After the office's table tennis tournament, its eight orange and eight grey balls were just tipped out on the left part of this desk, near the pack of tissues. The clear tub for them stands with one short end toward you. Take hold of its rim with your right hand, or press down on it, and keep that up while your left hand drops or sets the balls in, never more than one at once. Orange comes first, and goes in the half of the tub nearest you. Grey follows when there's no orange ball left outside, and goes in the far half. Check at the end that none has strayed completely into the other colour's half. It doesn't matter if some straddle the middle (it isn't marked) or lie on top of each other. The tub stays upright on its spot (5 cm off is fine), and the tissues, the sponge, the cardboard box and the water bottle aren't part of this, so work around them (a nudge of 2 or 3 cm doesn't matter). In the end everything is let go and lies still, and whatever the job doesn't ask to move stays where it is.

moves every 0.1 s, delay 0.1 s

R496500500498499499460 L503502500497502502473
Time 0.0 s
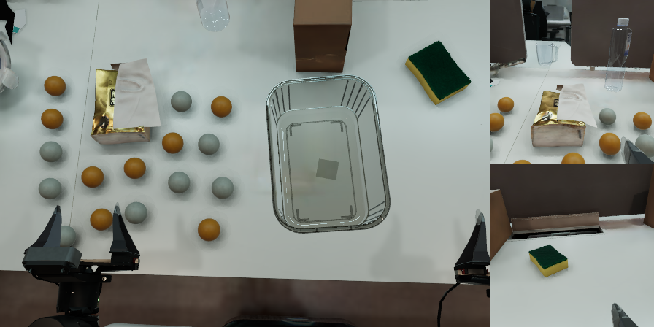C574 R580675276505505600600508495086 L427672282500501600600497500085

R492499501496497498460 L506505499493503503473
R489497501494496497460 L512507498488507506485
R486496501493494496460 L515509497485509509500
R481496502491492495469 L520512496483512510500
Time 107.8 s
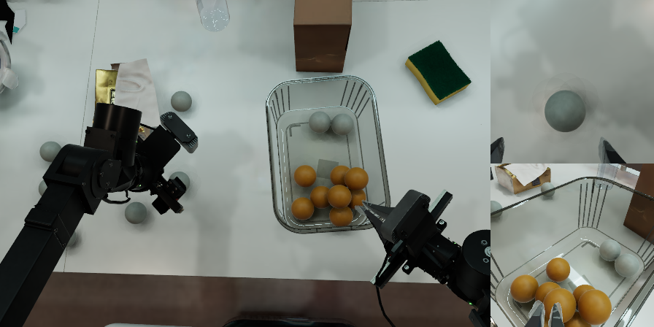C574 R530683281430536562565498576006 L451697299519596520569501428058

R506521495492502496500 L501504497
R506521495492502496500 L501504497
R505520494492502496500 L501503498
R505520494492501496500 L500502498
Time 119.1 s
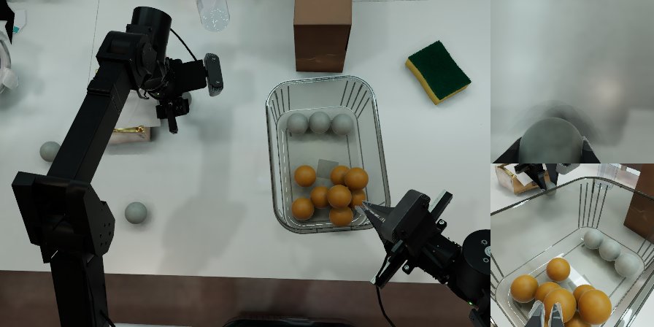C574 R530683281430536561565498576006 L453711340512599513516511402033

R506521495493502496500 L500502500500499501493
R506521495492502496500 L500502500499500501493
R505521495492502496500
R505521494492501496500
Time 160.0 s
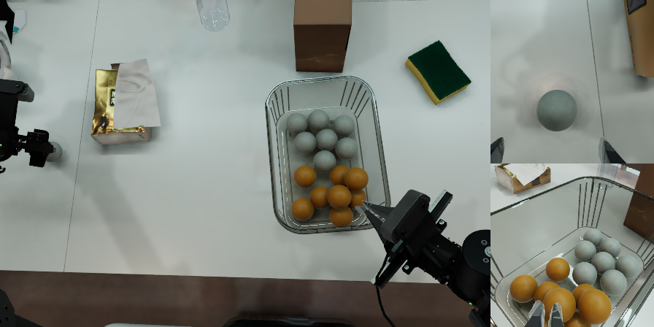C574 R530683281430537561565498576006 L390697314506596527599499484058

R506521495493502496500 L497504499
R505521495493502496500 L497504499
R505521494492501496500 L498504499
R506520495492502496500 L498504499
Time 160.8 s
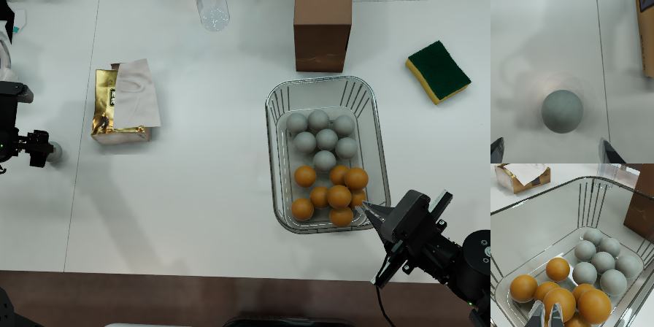C574 R530683281430536562565498576006 L389698314504596526599499485058

R505521495492502496500
R505520494493501496500 L500510502
R506520495493502496500 L501519504
R505520494492501496500 L501524505
R505520494492501496500 L501522506
R505520494493501496500 L500517506
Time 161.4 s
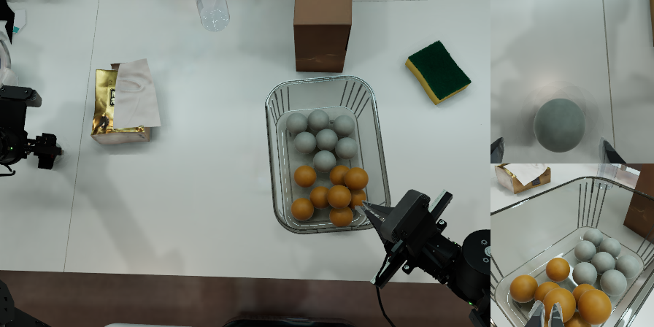C574 R530683281430537561565498576006 L389706314505597525599499486058

R505520494493502496500 L501514505
R505520494493502496500 L501510504
R506520495493502496500 L501508503
R506521495493502496500 L501504502500500500467
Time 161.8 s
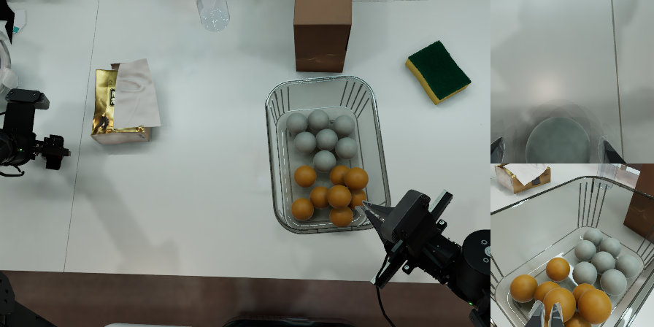C574 R530683281430537561565498576006 L389711316504597526599499486058

R505521495493502496500 L501502501500500500467
R505520494493502496500 L501500501500501500481
R506521495492502496500 L501500501500501500492
R506521495492502496500 L501500501500501500492
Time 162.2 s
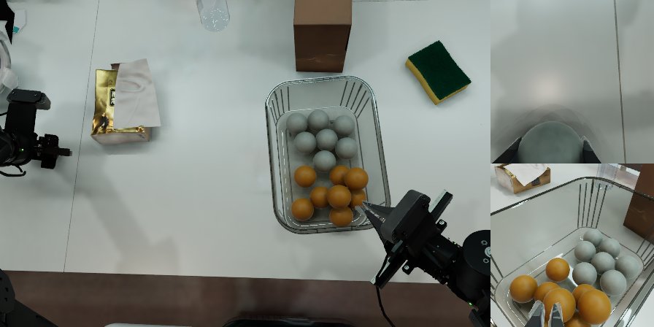C574 R530683281430536562565498576006 L389712316504597526599499486033

R505521494492502496500 L501500501500500500492
R505520494492501496500
R506520495492502496500
R505520494493501496500
R505520494493501496500
R505520494493502496500
R505521494493501496500
R506521495492502496500
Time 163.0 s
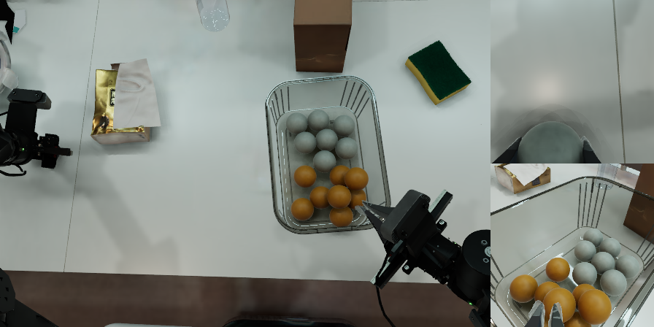C574 R530683281430536562565498576006 L389712316504597526599499486033

R505521494492502496500
R505520494492502496500 L503489501500501500490
R506520495493502496500 L506479502
R506520495493502496500 L522466503502505501490
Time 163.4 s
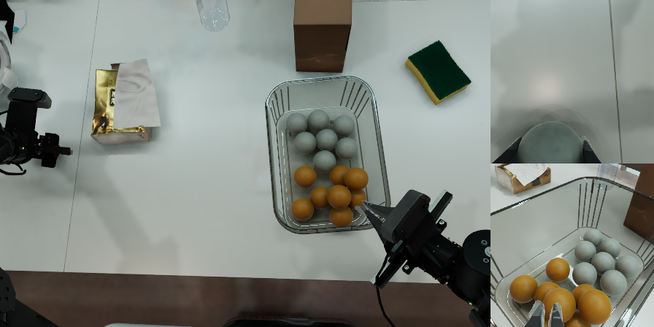C574 R530683281430536562565498576006 L390711316505597525599499485033

R505520495493502496500 L535458503503508502490
R505521494492502496500 L549459503504511503490
R506521495492502496500 L554465502504512504490
R506521495492502496500 L558471500503513505490
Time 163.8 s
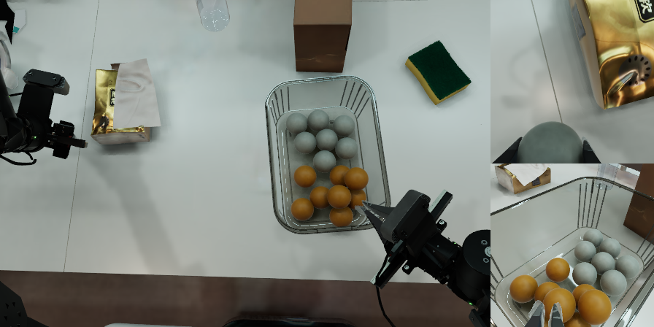C574 R530683281430536562565498576006 L405696318506596529596503473033

R505521495492502496500 L559474500503513505490
R505520494492502496500 L559477499503513505490
R506520494493502496500 L558478500504512506490
R506520495493502496500 L559478500505512507490
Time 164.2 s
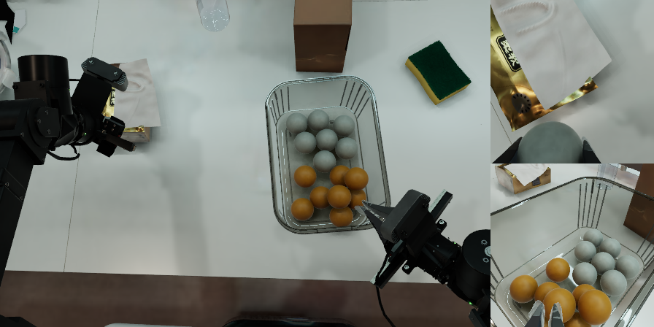C574 R530683281430536561565498576006 L430687318506595532589509454033

R505521495492502496500 L559479500505513507490
R505521495492502496500 L559481499505513507490
R506521494492502496500 L560483498504513507490
R506520495492502496500 L559486496503513508490
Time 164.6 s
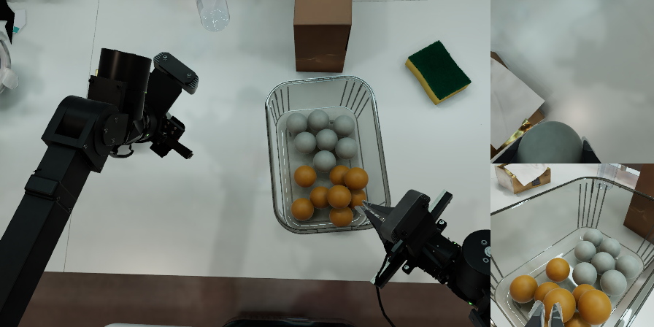C574 R530683281430536562565498576006 L455680318506593536577519439033

R505520495493502496500 L559486495503513508490
R505520494493502496500 L558487493503513509490
R506520495493502496500 L558488491503513510490
R506520495492502496500 L557491486501515512490
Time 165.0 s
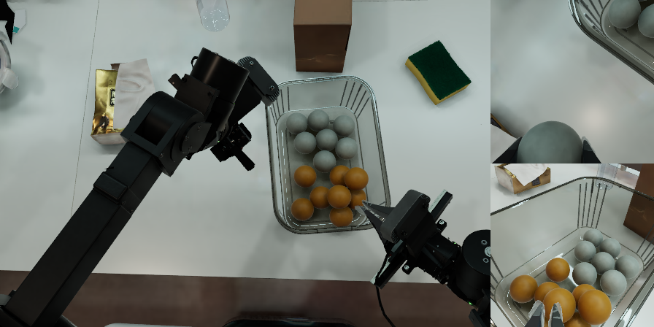C574 R530683281430536562565498576006 L481675315505592539560528425033

R506520494492502496500 L556494483500516513490
R505521494492501496500 L547507482498517515490
R505520494493501497500 L538518482496517517490
R505520494493501497500 L520532490494516517490
